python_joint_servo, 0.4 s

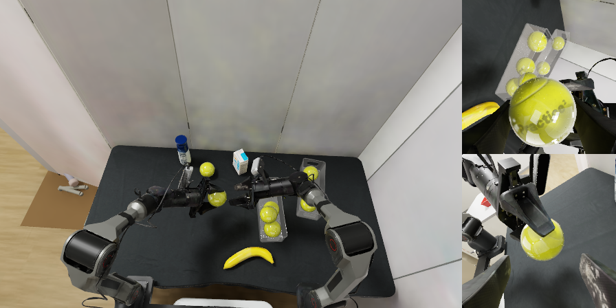R joints 16 102 -63 77 64 -89, 301 -18 219, -3 92 -39, 87 -17 -46, 74. L joints -20 90 -45 -89 42 10, 298 45 196, 29 -82 -49, 49 -32 81, 64. Camera -91 0 1060, 55 0 -83, 4 -100 2
right.servo_j([0.287, 1.775, -1.097, 1.342, 1.113, -1.556])
right.gripper.move(0.074)
left.servo_j([-0.343, 1.572, -0.777, -1.552, 0.734, 0.166])
left.gripper.move(0.064)

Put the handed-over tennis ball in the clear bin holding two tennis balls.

right.servo_j([0.317, 1.788, -1.103, 1.360, 1.086, -1.559])
right.gripper.move(0.092)
left.servo_j([-0.343, 1.572, -0.777, -1.555, 0.733, 0.168])
left.gripper.move(0.049)
